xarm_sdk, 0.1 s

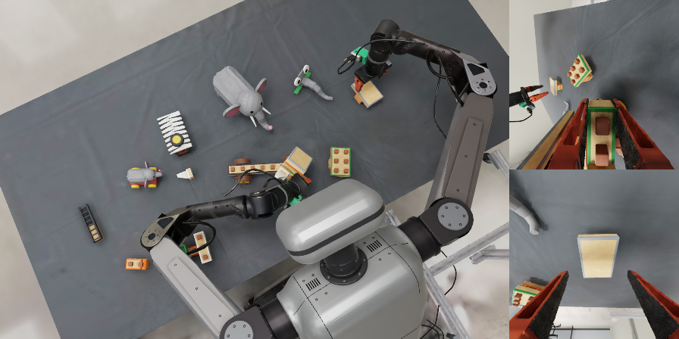R 435 -452 97, -16 -1 -99, 6 -100 0, 83. L 251 -85 119, 1 -67 -74, -23 72 -66, 31. Camera 151 139 1281, 18 -10 -98, -49 -87 0
right.set_servo_cartesian([435.4, -451.9, 96.7, 179.8, 9.4, 3.6])
right.set_gripper_position(712)
left.set_servo_cartesian([251.3, -85.5, 118.7, -138.5, -8.5, -169.7])
left.set_gripper_position(269)

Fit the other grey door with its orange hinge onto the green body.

right.set_servo_cartesian([434.0, -451.9, 93.5, 179.8, 9.7, 3.8])
right.set_gripper_position(716)
left.set_servo_cartesian([251.4, -85.5, 118.7, -138.4, -8.4, -169.6])
left.set_gripper_position(162)
